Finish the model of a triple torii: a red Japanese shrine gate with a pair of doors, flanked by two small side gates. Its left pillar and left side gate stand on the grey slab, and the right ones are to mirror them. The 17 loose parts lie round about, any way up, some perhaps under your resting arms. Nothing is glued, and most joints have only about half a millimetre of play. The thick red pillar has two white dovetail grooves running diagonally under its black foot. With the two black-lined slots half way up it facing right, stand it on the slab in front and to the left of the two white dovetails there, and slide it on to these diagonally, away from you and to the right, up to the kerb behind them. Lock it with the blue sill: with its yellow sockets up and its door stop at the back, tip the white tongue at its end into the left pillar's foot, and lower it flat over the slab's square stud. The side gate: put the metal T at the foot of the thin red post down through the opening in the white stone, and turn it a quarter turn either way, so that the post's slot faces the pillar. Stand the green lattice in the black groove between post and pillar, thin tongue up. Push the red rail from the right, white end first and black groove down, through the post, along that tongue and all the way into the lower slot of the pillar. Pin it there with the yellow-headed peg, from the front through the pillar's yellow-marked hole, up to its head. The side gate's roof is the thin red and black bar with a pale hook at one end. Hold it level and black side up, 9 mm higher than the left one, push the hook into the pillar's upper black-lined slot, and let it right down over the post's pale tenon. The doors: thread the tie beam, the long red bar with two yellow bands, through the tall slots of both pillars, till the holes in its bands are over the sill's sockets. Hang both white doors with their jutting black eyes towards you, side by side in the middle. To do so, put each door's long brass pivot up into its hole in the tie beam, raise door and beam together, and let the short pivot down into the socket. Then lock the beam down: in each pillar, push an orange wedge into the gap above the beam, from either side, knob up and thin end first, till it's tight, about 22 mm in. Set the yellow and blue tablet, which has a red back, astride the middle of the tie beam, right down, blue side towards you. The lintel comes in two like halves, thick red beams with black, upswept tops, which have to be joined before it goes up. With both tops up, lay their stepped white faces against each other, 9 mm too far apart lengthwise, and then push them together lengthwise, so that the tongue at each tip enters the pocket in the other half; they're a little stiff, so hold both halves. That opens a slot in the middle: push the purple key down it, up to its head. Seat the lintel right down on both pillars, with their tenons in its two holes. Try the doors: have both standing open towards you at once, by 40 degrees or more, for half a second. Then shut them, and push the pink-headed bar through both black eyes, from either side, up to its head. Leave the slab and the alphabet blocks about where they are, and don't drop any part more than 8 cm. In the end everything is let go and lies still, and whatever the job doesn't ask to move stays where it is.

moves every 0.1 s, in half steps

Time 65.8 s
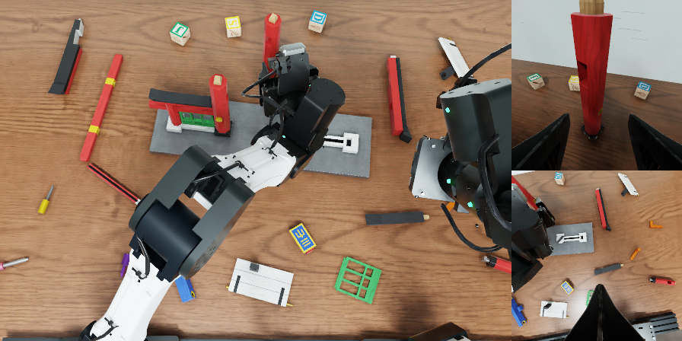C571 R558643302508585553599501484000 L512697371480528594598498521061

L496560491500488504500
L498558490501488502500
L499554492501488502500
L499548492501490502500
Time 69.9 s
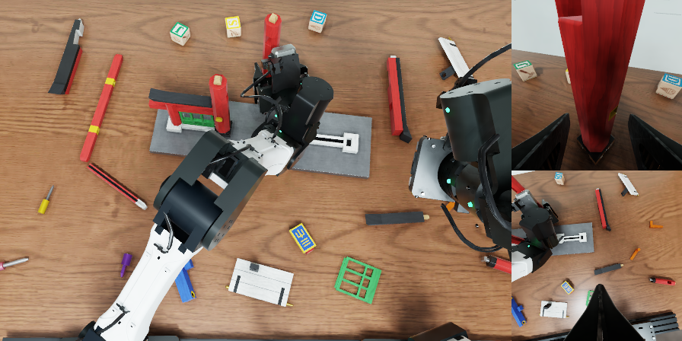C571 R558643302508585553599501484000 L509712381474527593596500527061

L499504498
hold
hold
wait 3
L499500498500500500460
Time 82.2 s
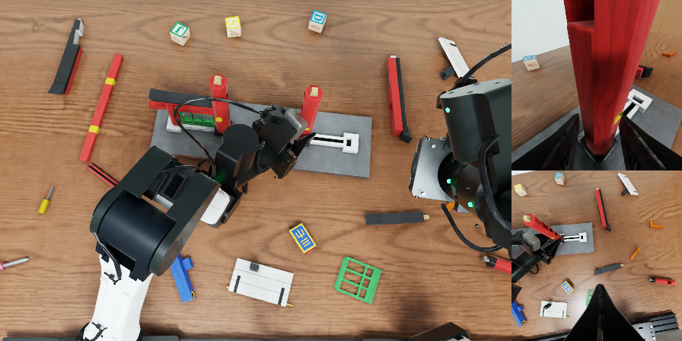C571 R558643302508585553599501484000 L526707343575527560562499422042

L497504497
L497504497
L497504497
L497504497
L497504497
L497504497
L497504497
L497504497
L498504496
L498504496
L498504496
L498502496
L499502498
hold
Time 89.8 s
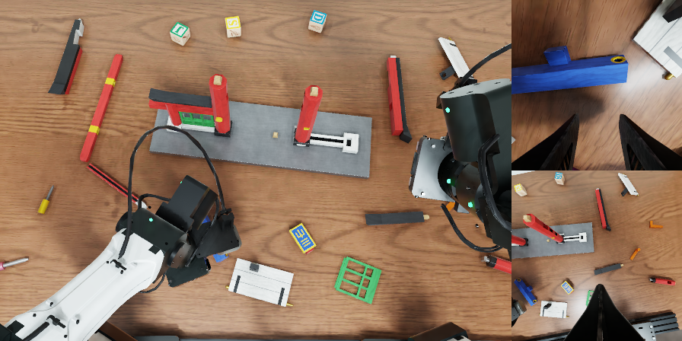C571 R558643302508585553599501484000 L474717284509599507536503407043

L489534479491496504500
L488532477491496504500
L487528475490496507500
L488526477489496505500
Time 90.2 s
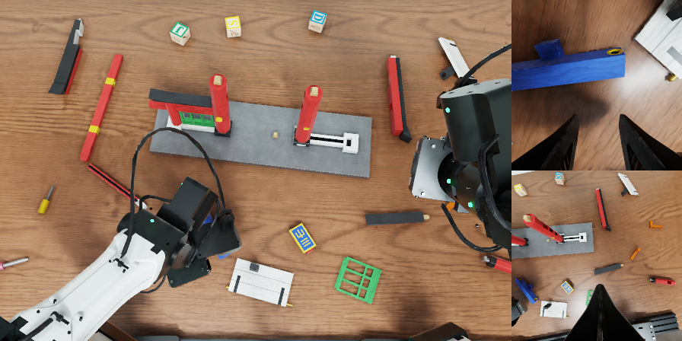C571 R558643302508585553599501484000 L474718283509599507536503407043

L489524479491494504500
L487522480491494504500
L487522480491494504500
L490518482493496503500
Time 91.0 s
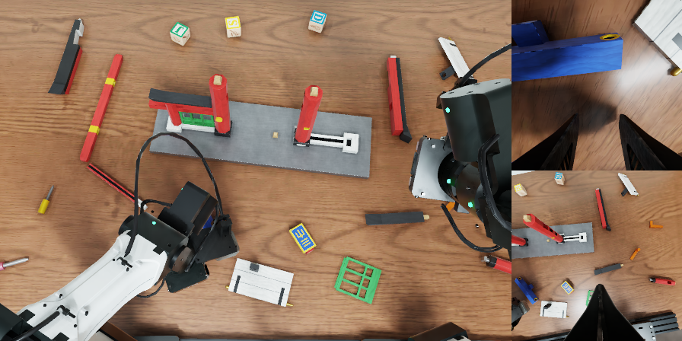C571 R558643302508585553599501484000 L472721281507600504538501407043

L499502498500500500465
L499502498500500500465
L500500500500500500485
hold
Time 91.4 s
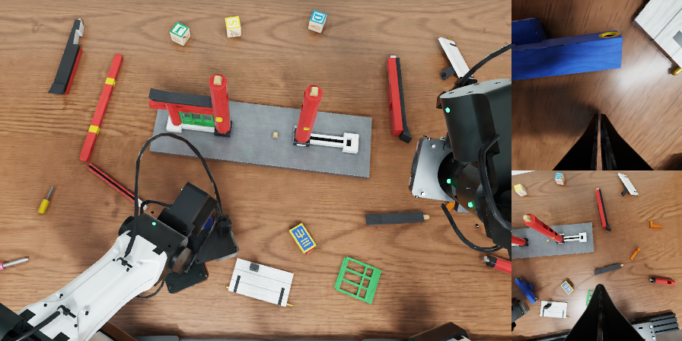C571 R558643302508585553599501484000 L472721281507600503538501407006

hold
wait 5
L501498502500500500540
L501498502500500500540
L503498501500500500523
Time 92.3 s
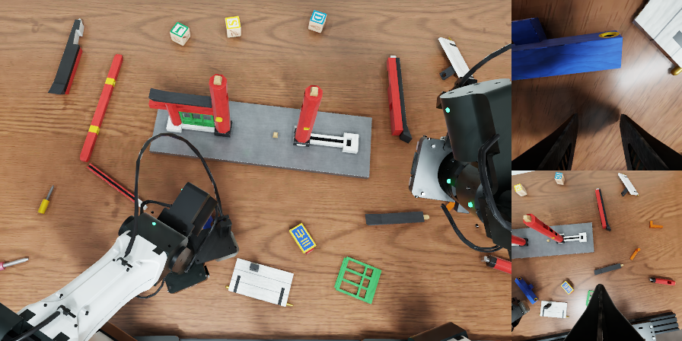C571 R558643302508585553599501484000 L472721281507600503538500407046

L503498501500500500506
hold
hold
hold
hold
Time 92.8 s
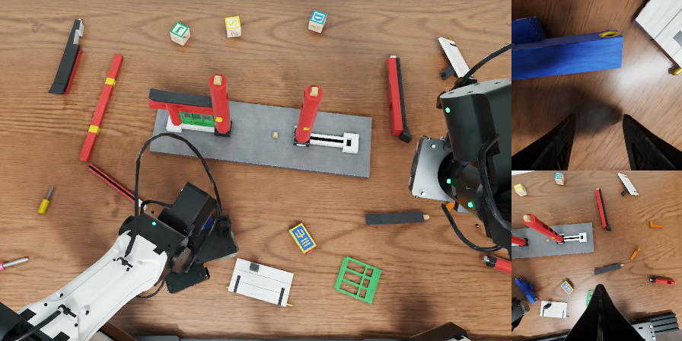C571 R558643302508585553599501484000 L472721281507600503538500407050

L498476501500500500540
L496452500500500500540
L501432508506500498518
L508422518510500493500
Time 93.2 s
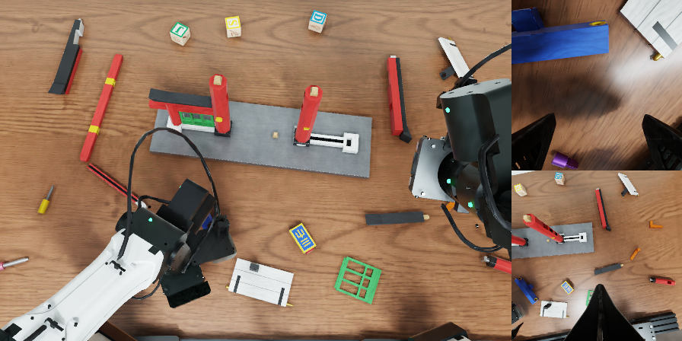C571 R558643302508585553599501484000 L471715278505600499538498408089

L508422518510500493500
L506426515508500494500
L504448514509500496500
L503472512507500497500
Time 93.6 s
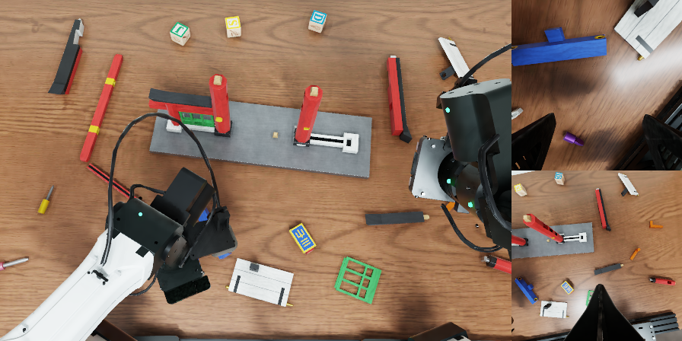C571 R558643302508585553599501484000 L472705280506600501538499408089

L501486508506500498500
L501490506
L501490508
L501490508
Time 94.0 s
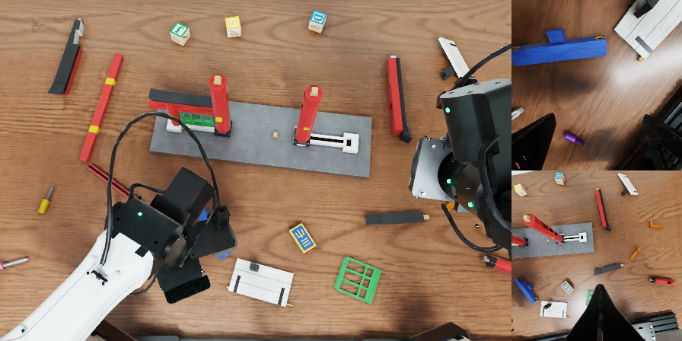C571 R558643302508585553599501484000 L472705280506600501538499408089

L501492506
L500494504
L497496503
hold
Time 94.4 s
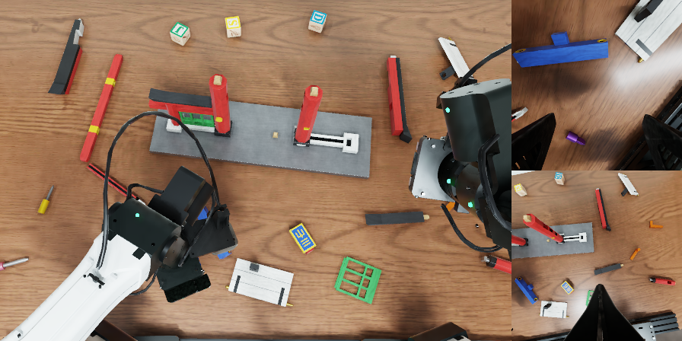C571 R558643302508585553599501484000 L472704280507600503538500408089

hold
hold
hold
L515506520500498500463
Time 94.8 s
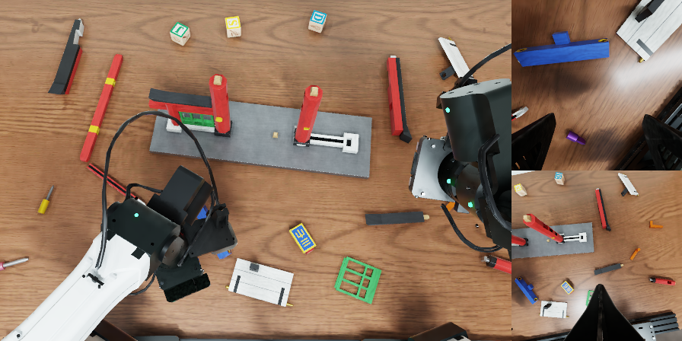C571 R558643302508585553599501484000 L472704281507600503539500408080

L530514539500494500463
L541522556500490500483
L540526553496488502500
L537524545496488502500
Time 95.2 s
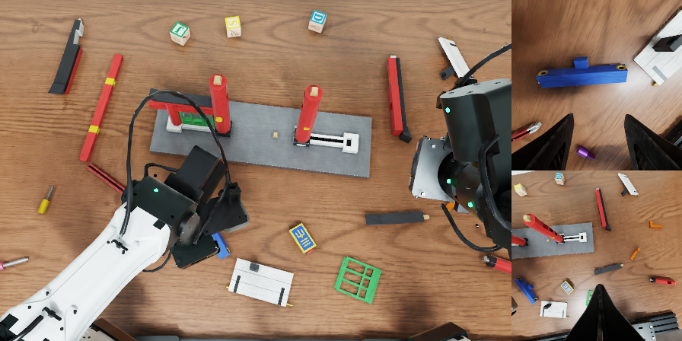C571 R558643302508585553599501484000 L478706290508600505542501409053

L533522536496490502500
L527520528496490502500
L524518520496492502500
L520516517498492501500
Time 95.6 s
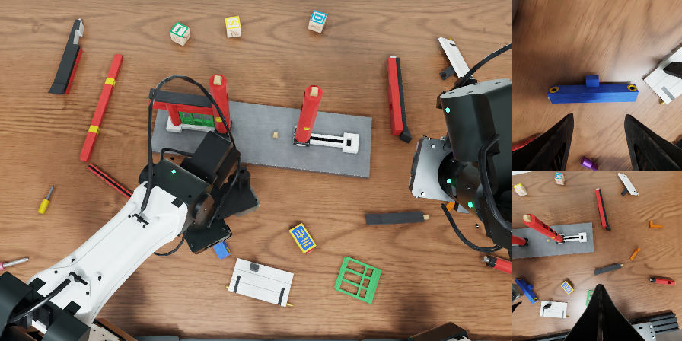C571 R558643302508585553599501484000 L481707295508600505546501411053

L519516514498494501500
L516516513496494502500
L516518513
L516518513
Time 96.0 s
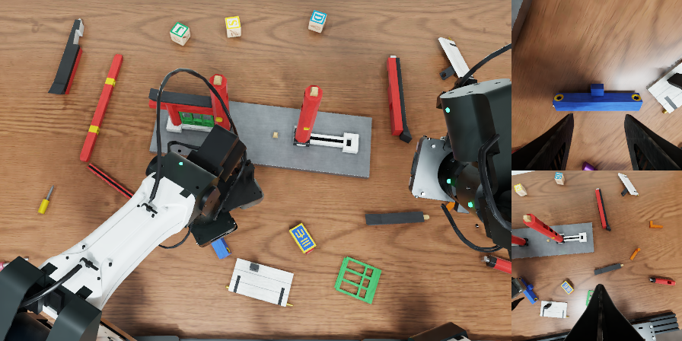C571 R558643302508585553599501484000 L483708298507600505547501412053

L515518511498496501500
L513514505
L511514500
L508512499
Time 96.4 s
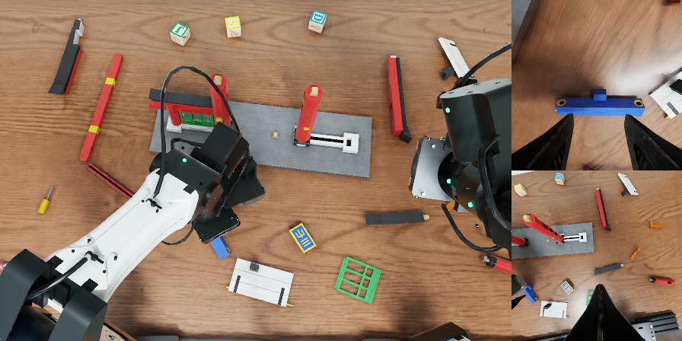C571 R558643302508585553599501484000 L484708300508600506548501412053

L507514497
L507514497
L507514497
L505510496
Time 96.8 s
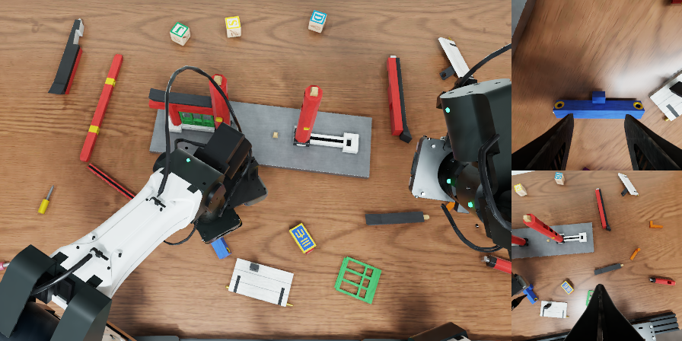C571 R558643302508585553599501484000 L485709299507600505549501413053

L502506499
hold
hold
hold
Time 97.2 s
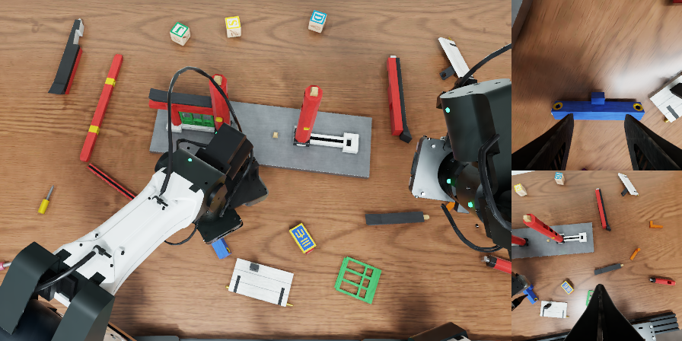C571 R558643302508585553599501484000 L485710299507600504549500413053

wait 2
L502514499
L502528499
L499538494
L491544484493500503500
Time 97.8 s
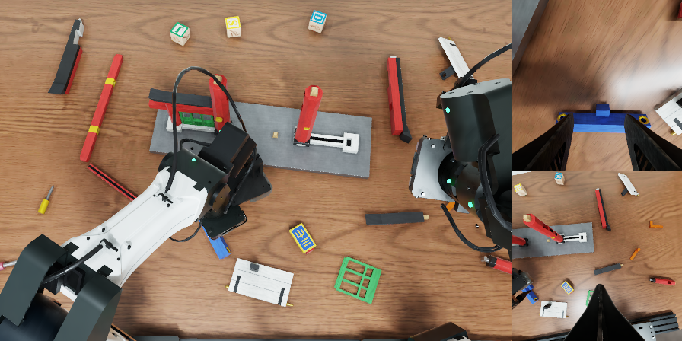C571 R558643302508585553599501484000 L487712302509599508549502413053

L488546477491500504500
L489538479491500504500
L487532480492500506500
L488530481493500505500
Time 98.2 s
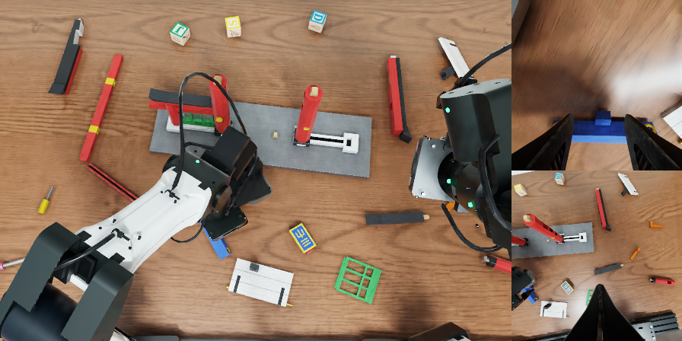C571 R558643302508585553599501484000 L487716302509599507549502413053

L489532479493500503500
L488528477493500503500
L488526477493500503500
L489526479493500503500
